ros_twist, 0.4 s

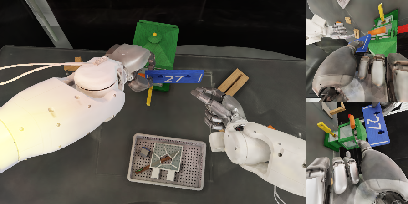R 508 -111 186, 47 87 -14, -41 35 84, 44, tips -52 -67 200, -49 -122 200, -25 -77 96, -5 -80 91, 13 -87 82. L 522 21 281, 3 -34 -94, 100 5 1, 8, tips -40 86 191, -40 102 191, -25 77 98, -4 79 93, 14 85 83. Camera 237 13 950, 30 0 -95, 1 -100 0

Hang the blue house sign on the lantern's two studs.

right_twist: {linear: {x: -0.036, y: -0.020, z: 0.034}, angular: {x: -0.17, y: -0.25, z: 0.19}}
right_gripper: {position: 0.046}
right_thumb: {thumb_x: 0.000, thumb_y: 0.000, thumb_z: 0.000}
right_index: {index_x: 0.000, index_y: 0.000, index_z: 0.000}
right_middle: {middle_x: 0.000, middle_y: 0.000, middle_z: 0.000}
right_ring: {ring_x: 0.000, ring_y: 0.000, ring_z: 0.000}
right_little: {little_x: 0.000, little_y: 0.000, little_z: 0.000}
left_twist: {linear: {x: 0.000, y: 0.000, z: 0.000}, angular: {x: 0.00, y: 0.00, z: 0.00}}
left_gripper: {position: 0.000}
left_thumb: {thumb_x: 0.000, thumb_y: 0.000, thumb_z: 0.000}
left_index: {index_x: 0.000, index_y: 0.000, index_z: 0.000}
left_middle: {middle_x: 0.000, middle_y: 0.000, middle_z: 0.000}
left_ring: {ring_x: 0.000, ring_y: 0.000, ring_z: 0.000}
left_little: {little_x: 0.000, little_y: 0.000, little_z: 0.000}
